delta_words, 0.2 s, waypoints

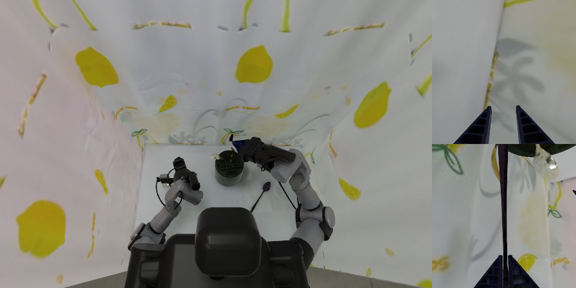R 89 938 427, -57 62 54, -65 7 -76, 8. L -184 1124 414, -29 63 72, -22 -77 59, 27. Camera 1299, 1 91 41, 100 -1 0

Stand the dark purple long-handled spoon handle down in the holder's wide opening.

R left 6 up 4 tipaway 3 tipleft 5 close 8 L left 12 down 24 near 11 tipnear 9 tipright 3 open 1
